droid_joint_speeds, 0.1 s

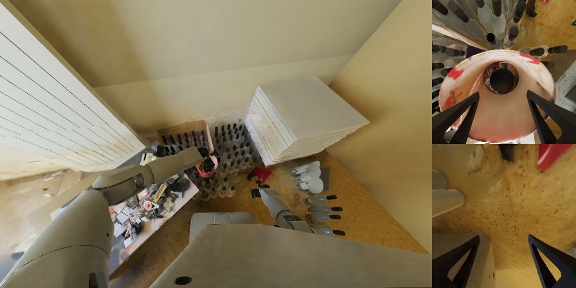R joints -5 -8 3 29 -2 -34 8, 323 -319 -153, 0 1 -100, 0 -100 -1, 89. L joints 42 34 -85 -74 39 48 13, 516 110 118, 8 -15 -98, -85 -53 1, 84. Torso joints -382. Base. Camera 162 62 1002, 51 -1 -86, -1 -100 1

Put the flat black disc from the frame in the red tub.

[0.00, 0.00, 0.00, 0.00, 0.00, 0.00, 0.00, 0.01, -0.02, 0.32, 0.28, -0.48, 0.26, 0.33, -0.26, 0.06, 0.000, 0.000, 0.000, 0.00]
